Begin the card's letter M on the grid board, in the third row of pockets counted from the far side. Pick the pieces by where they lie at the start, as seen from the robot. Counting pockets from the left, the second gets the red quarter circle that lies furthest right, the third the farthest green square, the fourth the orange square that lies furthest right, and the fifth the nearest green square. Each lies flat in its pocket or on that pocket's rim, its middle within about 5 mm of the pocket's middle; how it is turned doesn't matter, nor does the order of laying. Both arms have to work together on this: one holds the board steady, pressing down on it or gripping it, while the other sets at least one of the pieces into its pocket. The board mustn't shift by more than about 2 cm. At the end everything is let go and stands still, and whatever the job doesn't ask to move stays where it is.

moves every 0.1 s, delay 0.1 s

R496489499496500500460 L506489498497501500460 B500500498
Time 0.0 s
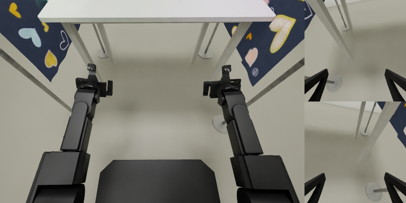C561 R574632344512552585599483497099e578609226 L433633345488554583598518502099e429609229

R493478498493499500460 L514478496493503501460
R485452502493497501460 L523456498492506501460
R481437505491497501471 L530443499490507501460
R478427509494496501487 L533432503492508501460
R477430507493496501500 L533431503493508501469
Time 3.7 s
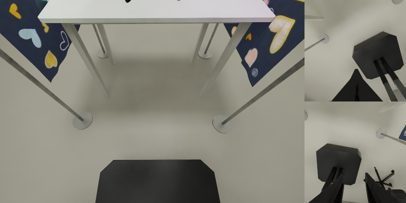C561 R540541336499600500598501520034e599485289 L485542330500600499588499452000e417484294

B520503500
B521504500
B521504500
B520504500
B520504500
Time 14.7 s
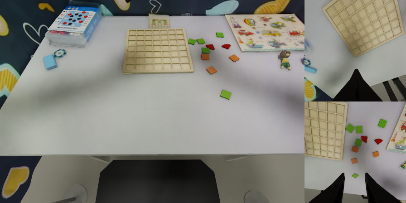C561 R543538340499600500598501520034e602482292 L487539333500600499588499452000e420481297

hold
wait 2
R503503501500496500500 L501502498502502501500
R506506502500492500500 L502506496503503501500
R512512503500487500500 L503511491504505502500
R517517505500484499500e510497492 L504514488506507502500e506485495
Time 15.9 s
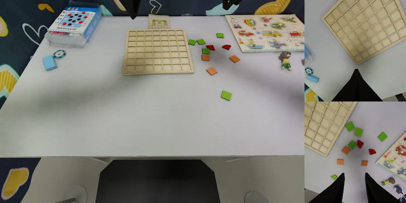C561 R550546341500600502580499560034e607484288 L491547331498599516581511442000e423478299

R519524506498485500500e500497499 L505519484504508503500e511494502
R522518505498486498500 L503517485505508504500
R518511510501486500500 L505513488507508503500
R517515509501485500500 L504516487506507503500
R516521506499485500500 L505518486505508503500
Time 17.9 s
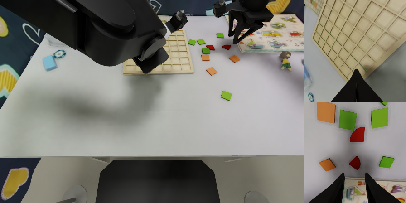C561 R567573346500600502490498599034e609497293 L496571323499585553556544430000e438488308

R499509500 L499506494
R498506501 L500502495
R499504501 L501501495
R499504501 L501501495
R499504501 L501501497
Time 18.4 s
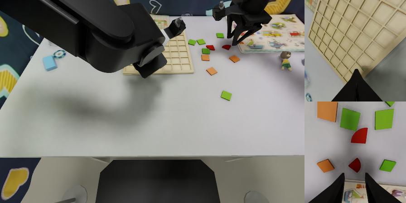C561 R567575346500600501486499599034e609499293 L495573322499585553555544429000e439490309

R499504500 L501501498
R499504500
R500502500
hold
hold
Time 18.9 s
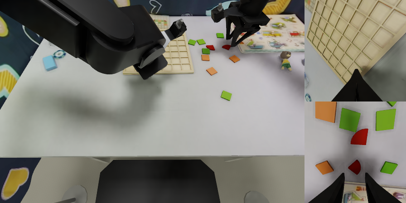C561 R567576346500600501486499599034e608500294 L496574322500585552555544429000e439490309

hold
R499503499 L500504499
R498506498 L500508498
R497506497 L501508497
R497506498 L501506498
R497505499 L501505501e496511503
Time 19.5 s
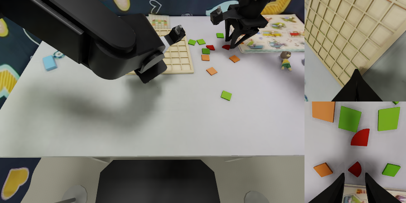C561 R567578346500600501486499599034e608501294 L496576321499585552555544429000e440493310

R497506498 L500507500e495514503
R498504498 L497507500
R498503499 L498502503
R498504499 L498504503
R498503498 L498503503
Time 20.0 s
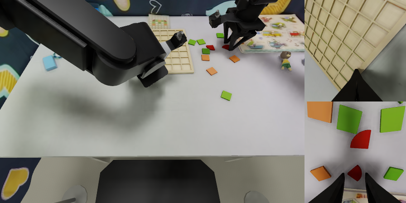C561 R567580346500600501486499599034e608502294 L497579320500585552553544428000e440496311

R498502498 L497503503
R498500499 L497503502e495506501
R498500499 L497503502e495506501
R498500499 L497503503499497499500
R498500499 L496503503
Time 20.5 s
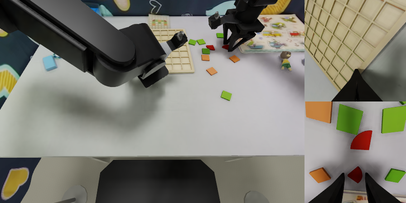C561 R567581346500600501486500599034e608503295 L497579320501585553553545428000e440498311

R498500499 L496503502
L496503502
L496503502
L496503502
L496503502
L496503502
L496503502
L496503502
R499499499499499500484 L496503502
R499500499499500500484 L496503502
R500500500500500500492 L496503502
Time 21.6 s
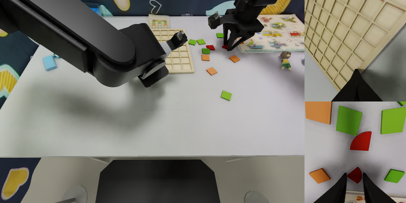C561 R566581346500600501486499599025e608503295 L497579320501585553554544428000e440498311

R502499500 L496503502
R503499499 L496503502
R502499499 L496503502
R501499499500500500506 L496503502
L496503502
R500493499 L496503502
R501487499 L496503502
R490478502500506501500 L496503502
R481470507501511500500 L496503502
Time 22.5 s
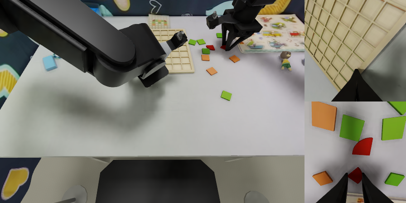C561 R564580345498600499488501599023e607502295 L497579320501585553554544428000e440498311

R473473509503510498500 L496503502
R463480505502509499500 L496503502
R463486501501509499500 L496503502
R465487502501509499500 L496503502
R464487503501510499500 L496503502
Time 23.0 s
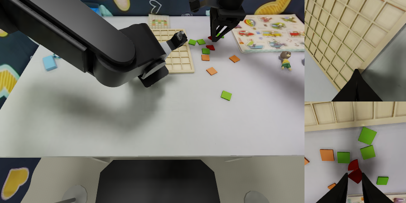C561 R550572347498600499510501599023e600496298 L497579320501585553554544428000e440498311

R463488503502509499500 L496503502
R463489502502509499500 L496503502
R463489502501510499500 L496503502
R463489502501509500500 L496503502
R462489502502509500500 L496503502
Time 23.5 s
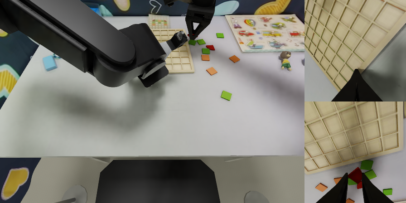C561 R532571348499600499531502595023e589494303 L497579320501585553554544428000e440498311

R462490502502510500500 L496503502
R460490502502510500500 L496503502
R460491501501510500500 L496503502
R461493502501510500500 L496503502
R463494504502511501500 L496503502
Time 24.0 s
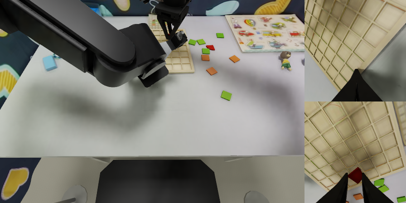C561 R514571347500600499549501587023e575493307 L497579320501585553554544428000e440498311

R463496506501512501500 L496503502
R467499505501511501500e465497503 L496503502
R471502505501510501500e468498502 L496503502
R481500506501508498500 L496503502
R491496509501506499500 L496503502
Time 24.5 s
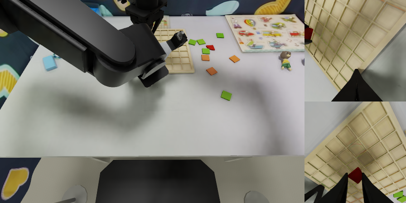C561 R497572346499600499563501578023e560493309 L497579320501585553554544428000e440498311

R493499508501505500500 L496503502
R493502505501507500500 L496503502
R491504503501506500500 L496503502
R490504502500504500500 L496503502
R493502503500504500500 L496503502
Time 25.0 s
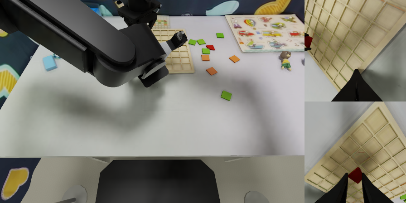C561 R493573346500600500569500573023e555494310 L497579320501585553554544428000e440498311

R496500505501503501500 L496503502
R499500507 L496503502
R501502508 L496503502
R501504510 L496503502
R501502509 L496503502
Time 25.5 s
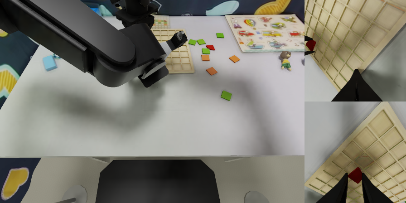C561 R491575347499600500570501571023e553495310 L497579320501585553554544428000e440498311

R500500507 L496503502
R500498506 L496503502
R500498506 L496503502
R500498506 L496503502
R500498506 L496503502
R500498504 L496503502
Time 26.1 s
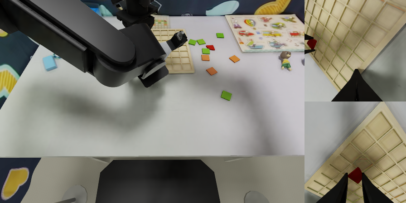C561 R491576348499600500571501571023e553496310 L497579320501585553554544428000e440498311

R501499502 L496503502
R501499502 L496503502
R500498501 L496503502
L496503502
L496503502
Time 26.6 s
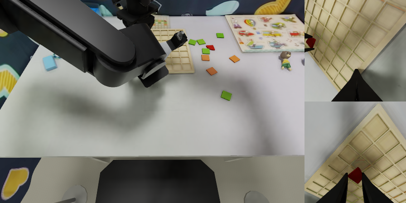C561 R491576349499600500571501570023e553496310 L497579320501585553554544428000e440498311

L496503502
R499501502 L496503502
R498503504 L496503502
R498506505500499499500 L496503502
R500506504 L496503502
R501506503 L496503502
R501505503 L496503503
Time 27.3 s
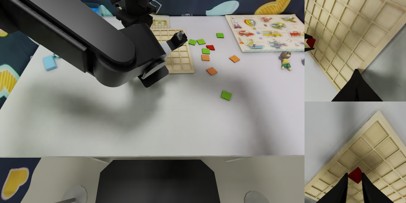C561 R490577350499600500570500571023e551497311 L497579320501585553554544428000e440498311

R501506503 L496503502
R501506501 L496503502
R501504501 L496503502
R501502500 L496503502
L496503502
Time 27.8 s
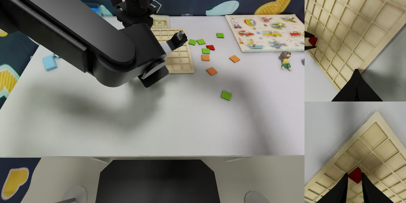C561 R490578351499600500570500571023e551499311 L497579320501585553554544428000e440498311

L496503502
L496503502
L496503502
L496503502
L496503502
L496503502
L496503502
R500500500500500500514 L496503502
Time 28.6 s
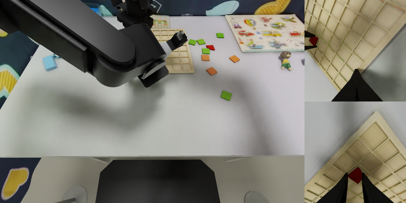C561 R491579351500600500570500571023e551499311 L497579320501585553554544428000e440498311

R500500500499500500512 L496503502
R500499500499500500507 L496503502
L496503502
L496503502
L496503502
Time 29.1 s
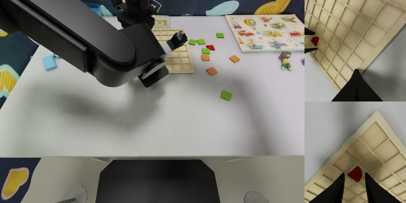C561 R491579351500600500570500571034e551499311 L497579320501585553554544428000e440498311

R499497500 L496503502
R499495500 L496503502
R499490500 L496503502
R499486501 L496503502
R511479503501496501500 L496503502
R521470505501492501500 L496503502
R535471509502493501500 L496503502
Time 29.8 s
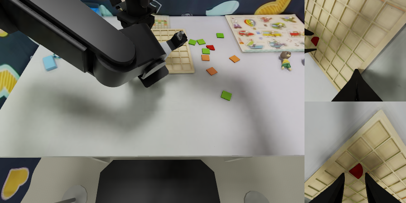C561 R492576351500600498566501575034e552498311 L497579320501585553554544428000e440498311

R540479510502493501500 L496503502
R538486505501492500500 L496503502
R536489504501492500500 L496503502
R537489504501491500500 L496503502
R540490506501492499500 L496503502
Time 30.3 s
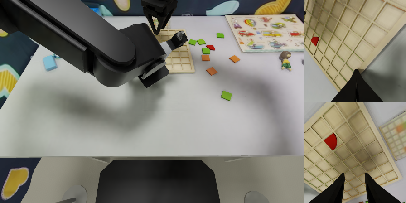C561 R509570354498600499555502584034e567493309 L497579320501585553554544428000e440498311

R541491506501493499500 L496503502
R539492506501493500500 L496503502
R540492507501493500500 L496503502
R541493509502493500500 L496503502
R542493512502494500500 L496503502
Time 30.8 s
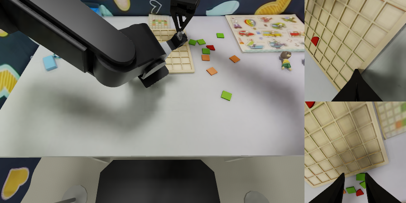C561 R527569356499600498539502592034e580493306 L497579320501585553554544428000e440498311

R542494512502495500500 L496503502
R543496512502496500500 L496503502
R543499510501495500500 L496503502
R543500511501495499500 L496503502
R540504509500496500500 L496503502
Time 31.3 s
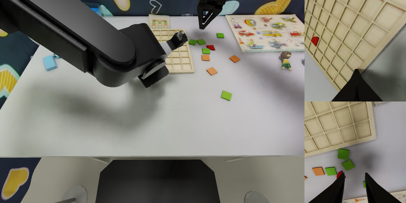C561 R545568359499600500524500597034e589494303 L497579320501585553554544428000e440498311

R535508507500497500500 L496503502
R531508506500498500500 L496503502
R525506505500498500500e512510497 L496503502
R521503505e511509498 L496503502
R512501502500501502500 L496503502
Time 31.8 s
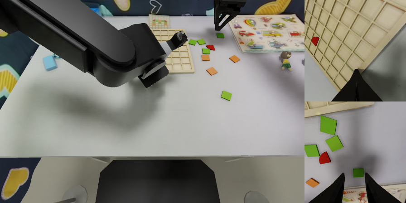C561 R558572362500600499515501599034e593497303 L497579320501585553554544428000e440498311

R511501502501500501500 L496503502
R509503503501499500500 L496503502
R509505501500499501500 L496503502
R509505501 L496503502
R509504502500500501500 L496503502
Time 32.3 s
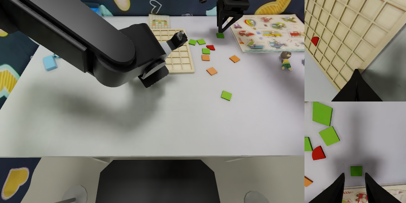C561 R561574362500600499512501599034e594500302 L497579320501585553554544428000e440498311

R511503502501499500500 L496503502
R509503502 L496503502
R506500500 L496503502
R505499500 L496503502
R505499501 L496503502
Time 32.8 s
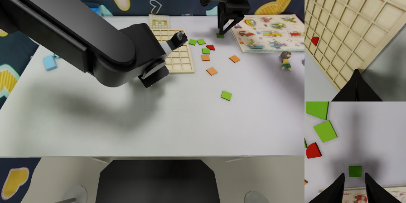C561 R563576363500600500510500600034e595501303 L497579320501585553554544428000e440498311

R505499501 L496503502
R505499501 L496503502
R503499500 L496503502
R502499500 L496503502
L496503502
L496503502
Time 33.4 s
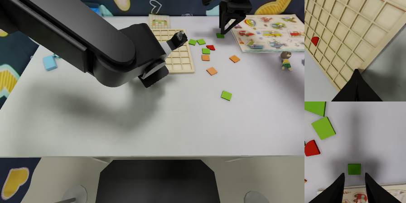C561 R564576363500600500511500599034e595502302 L497579320501585553554544428000e440498311

R500503499 L496503502
R500506499 L496503502
R500506498 L496503502
R499506498 L496503502
R499505500 L496503502
R498505499 L496503502
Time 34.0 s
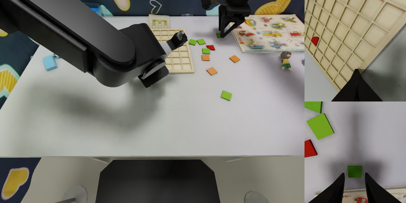C561 R565579362500600500511500599034e596503302 L497579320501585553554544428000e440498311

R498505499 L496503502
R498504500 L496503502
R498502500 L496503502
R498500500 L496503502
R498500500 L496503502
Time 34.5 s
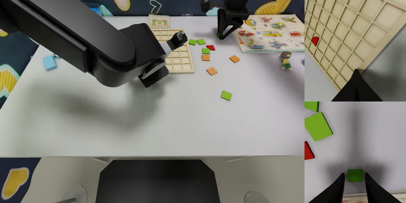C561 R565581362500600500510500599034e596504303 L497579320501585553554544428000e440498311

R498500500 L496503502
R498500500 L496503502
L496503502
R498500500 L496503502
L496503502
L496503502
R499500500499500500484 L496503502
R499500500499501500484 L496503502
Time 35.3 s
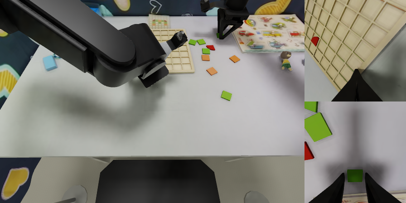C561 R565581362500600500511500599030e596504303 L497579320501585553554544428000e440498311

R500500500500501500492 L496503502
L496503502
L496503502
L496503502
R500499500500500500506 L496503502
L496503502
R500493500 L496503502
R500487500 L496503502
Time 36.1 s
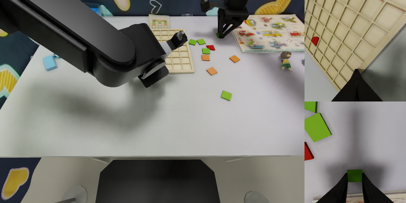C561 R565581362500600500512500599023e596504303 L497579320501585553554544428000e440498311

R489478498 L496503502
R478470496501498500500 L496503502
R467470494502495500500 L496503502
R460478492502494500500 L496503502
R457486488500493500500 L496503502
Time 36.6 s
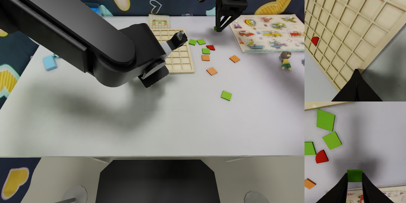C561 R557573361499600500513500599023e594500302 L497579320501585553554544428000e440498311

R471489491500495499500 L496503502
R473488493501496499500 L496503502
R469488492501497500500 L496503502
R460488489501495500500 L496503502
R469489491501495500500 L496503502
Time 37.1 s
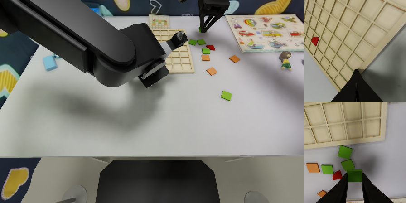C561 R543572357499600499510501599023e589498304 L497579320501585553554544428000e440498311

R471490492501495500500 L496503502
R468490493502497500500 L496503502
R461489491502496500500 L496503502
R468489490501494500500 L496503502
R469490492501495500500e479487502 L496503502
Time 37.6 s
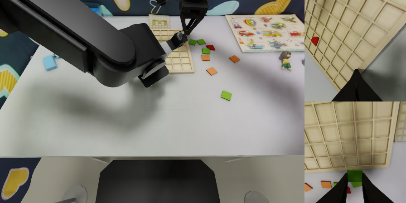C561 R528572354500600499506501600023e581496307 L497579320501585553554544428000e440498311

R468491494501497501500e477488502 L496503502
R463492494502496499500 L496503502
R472493494501496499500 L496503502
R474496495501497500500 L496503502
R474497498 L496503502
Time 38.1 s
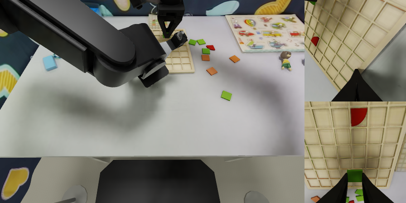C561 R513571350499600499501501600023e570495309 L497579320501585553554544428000e440498311

R471498496501498500500 L496503502
R471499496501497500500 L496503502
R484499499 L496503502
R491502503 L496503502
R490503504 L496503502
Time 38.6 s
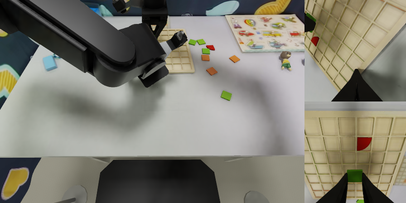C561 R503572349500600500499500600023e562495310 L497579320501585553554544428000e440498311

R489504504500500500500 L496503502
R488503502 L496503502
R491502503 L496503502
R496500503 L496503502
R498501504 L496503502
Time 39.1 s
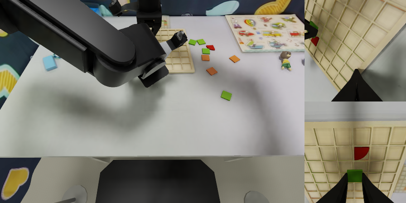C561 R499575350500600499500501600023e558498311 L497579320501585553554544428000e440498311

R498503505 L496503502
R498505505 L496503502
R499503504 L496503502
R499499503 L496503502
R499497503 L496503502
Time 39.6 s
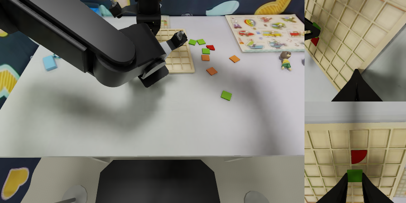C561 R499577351499600499500502600023e557499311 L497579320501585553554544428000e440498311

R499497502 L496503502
R499497501 L496503502
R499498501 L496503502
R499497501 L496503502
R499497501 L496503502
R500497502 L496503502
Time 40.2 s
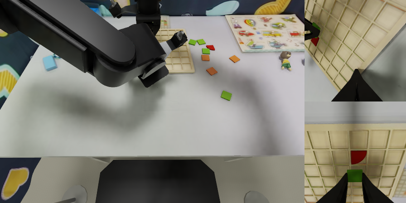C561 R498577351500600499499501600023e557499311 L497579320501585553554544428000e440498311

R501498502 L496503502
R500498501 L496503502
L496503502
L496503502
R500500500 L496503502
R501502501 L496503502
R500503502 L496503502
R500504504 L496503502
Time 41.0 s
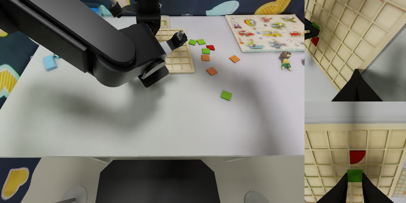C561 R499577351499600499499501600023e557500311 L497579320501585553554544428000e440498311

R500505503 L496503502
R501507501 L496503502
R502507499 L496503502
R501505499 L496503502
R501504499 L496503502
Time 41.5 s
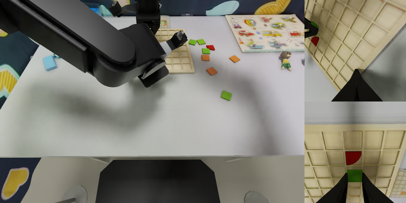C561 R498577353499600500499500600023e556500311 L497579320501585553554544428000e440498311

R501504499 L496503502
R501505498 L496503502
R501504498 L496503502
R501502499 L496503502
L496503502
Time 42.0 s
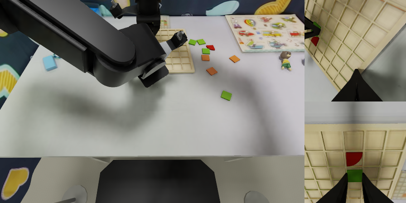C561 R499578353499600499499501600023e556501312 L497579320501585553554544428000e440498311

L496503502
L496503502
R494499500500501500514 L496503502
R488497501500501500512 L496503502
R487497501500500500507 L496503502
R488498501 L496503502
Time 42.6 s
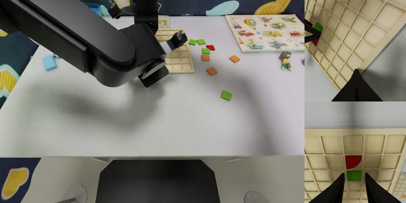C561 R496578353500600500499500600034e554501312 L497579320501585553554544428000e440498311

R491498502 L496503502
R491498501 L496503502
R490498500 L496503502
R492498500 L496503502
R496499500 L496503502
